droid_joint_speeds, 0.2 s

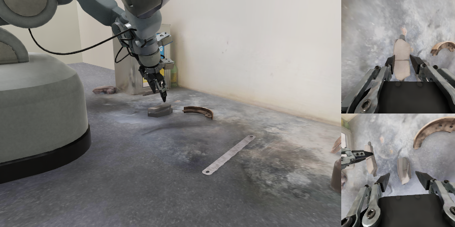R joints -38 65 -43 90 94 -16 52, 377 30 80, 33 25 -91, 4 -97 -26, 73. L joints 26 -44 54 -88 -112 8 -37, 441 160 75, 36 -18 -92, 16 -95 25, 40. Camera -154 -906 382, 50 80 -33, 85 -53 -1

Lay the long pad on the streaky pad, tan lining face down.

[-0.16, -0.46, 0.16, 0.19, 0.12, 0.08, -0.87, 0.27, 0.20, 0.35, -0.06, -0.24, -0.03, -0.08, 0.78, 1.00]
